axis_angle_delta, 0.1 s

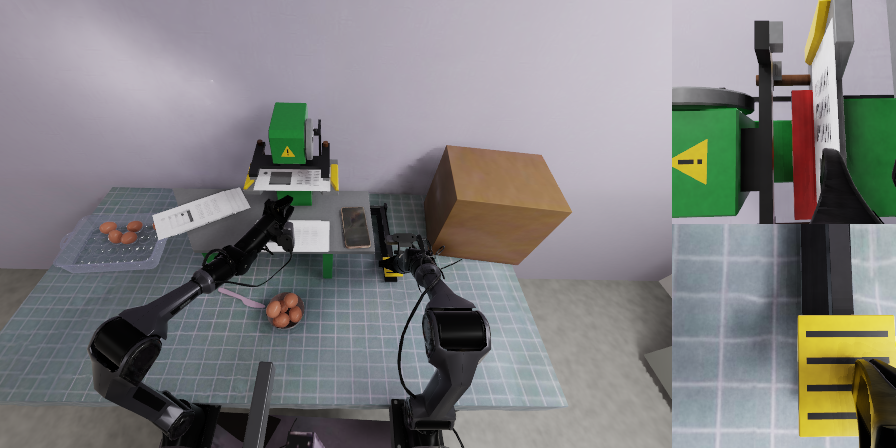R 416 -288 86, 47 1 -88, 2 -100 0, 0. L 476 51 302, 87 -49 -1, -1 2 -100, 32. Camera -69 -65 893, 63 -2 -78, 0 -100 3

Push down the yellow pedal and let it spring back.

right position: 0.0 0.0 0.0; rotation: 0.52 0.28 -0.81 0.1
left position: -0.3 0.2 0.1; rotation: -0.45 -0.27 0.85 0.4; gripper: 3.3
